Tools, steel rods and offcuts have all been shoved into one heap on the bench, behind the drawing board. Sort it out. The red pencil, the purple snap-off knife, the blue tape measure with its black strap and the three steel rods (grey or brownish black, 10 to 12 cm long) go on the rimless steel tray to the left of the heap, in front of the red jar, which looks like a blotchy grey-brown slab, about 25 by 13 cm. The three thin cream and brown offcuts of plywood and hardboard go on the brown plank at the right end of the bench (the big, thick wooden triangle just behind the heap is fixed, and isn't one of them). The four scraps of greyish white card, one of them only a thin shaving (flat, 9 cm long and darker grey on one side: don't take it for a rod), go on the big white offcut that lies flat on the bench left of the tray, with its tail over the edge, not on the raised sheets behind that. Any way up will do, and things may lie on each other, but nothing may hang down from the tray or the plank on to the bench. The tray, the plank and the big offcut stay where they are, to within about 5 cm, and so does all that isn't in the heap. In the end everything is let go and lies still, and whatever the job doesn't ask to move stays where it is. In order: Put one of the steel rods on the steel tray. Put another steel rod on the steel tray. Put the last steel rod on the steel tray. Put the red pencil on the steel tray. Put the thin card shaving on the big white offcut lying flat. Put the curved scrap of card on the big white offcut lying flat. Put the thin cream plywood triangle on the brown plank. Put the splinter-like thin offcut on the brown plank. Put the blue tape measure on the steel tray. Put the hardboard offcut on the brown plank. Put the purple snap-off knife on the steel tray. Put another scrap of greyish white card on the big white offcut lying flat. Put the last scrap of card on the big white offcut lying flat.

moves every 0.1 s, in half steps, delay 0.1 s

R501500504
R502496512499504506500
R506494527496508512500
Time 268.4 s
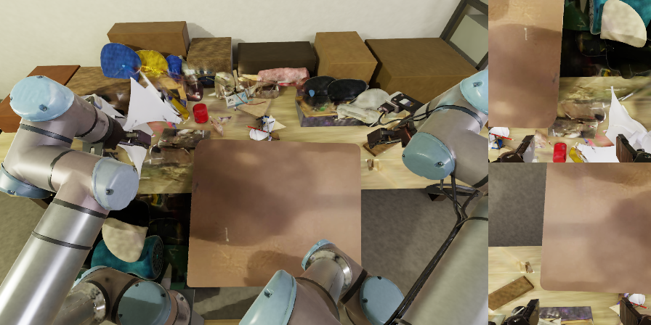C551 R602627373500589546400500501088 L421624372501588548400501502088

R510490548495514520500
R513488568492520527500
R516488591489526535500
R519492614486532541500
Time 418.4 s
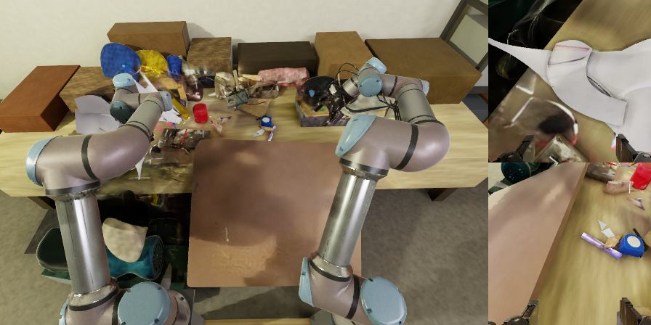C551 R585688471446584500478486596088 L384707469498600502436497577088

L690440605516462498500
L706436603517460496500
L713434596517460494500
L703438582517462492500
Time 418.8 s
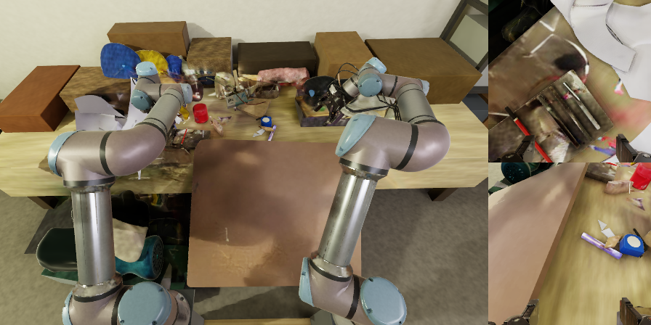C551 R585688471446584500478486596088 L406700482498600509424493565088

L675448564513468492500
L633462546511476493500
L587476530506484497500
L552486517504490499500
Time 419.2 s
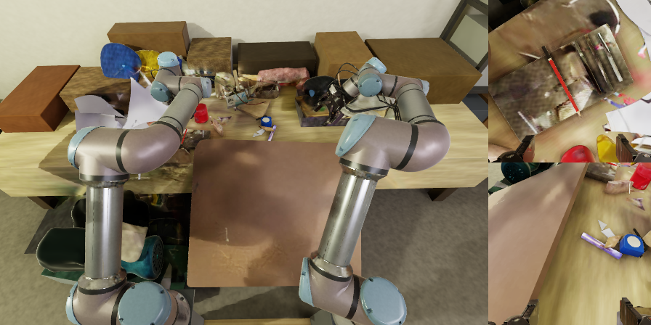C551 R585688471446584500478486596088 L428694490499599515416491554088

L527494508
L514498504
L508500503
L504500503
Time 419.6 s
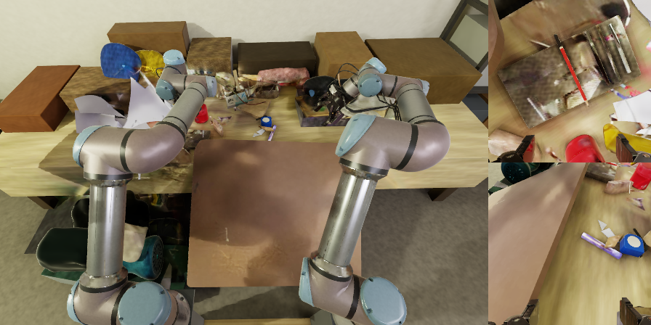C551 R585689471446584500478486596088 L432692491499599516414491551088

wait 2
L511502506
L536508517502494498500
L574516534505488495500
L620524551509480491500
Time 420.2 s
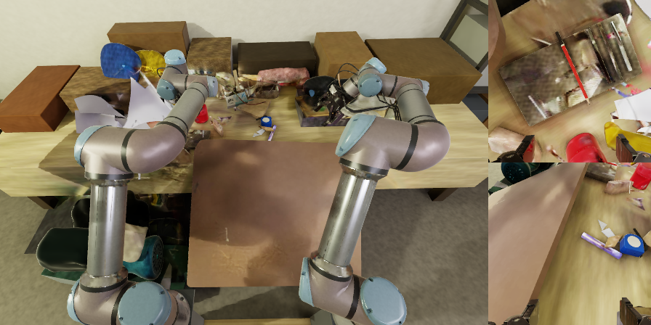C551 R585689471446584500478486596088 L434693492499599516414491550088

L670534568512472487500
L716544576514464484500
L756552579515460482500
L708542559512468486500
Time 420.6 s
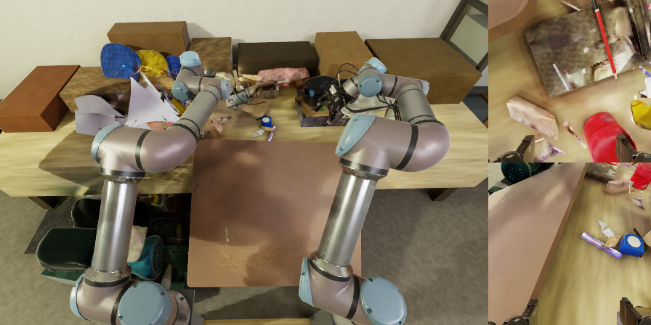C551 R585689471446584500478486596088 L452696500501598521409493540088

L727548553513466482500
L742552543513464480500
L768558535513460476500
L717546524509468479500
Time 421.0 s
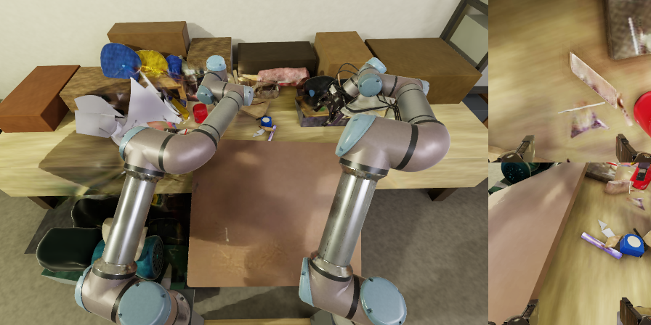C551 R585689471446584500478486596088 L480702507505596527403498526088

L720546514509468479500
L713546505507468479500
L708546498507470477500
L691542492505472478500
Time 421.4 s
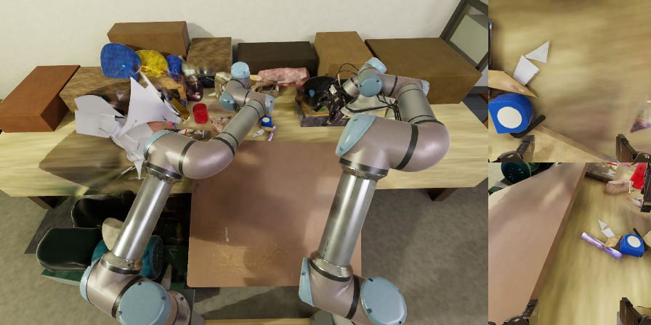C551 R585689471446584500478486596088 L507708509510594531401506512088

L649532490504480482500
L598522491502486488500
L557514494501492494500
L529508498
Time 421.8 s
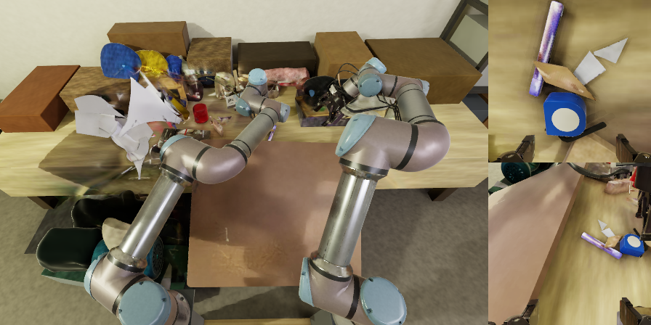C551 R585689471446584500478486596088 L526712508513593534401513503088

L514504498
L506502499
hold
hold
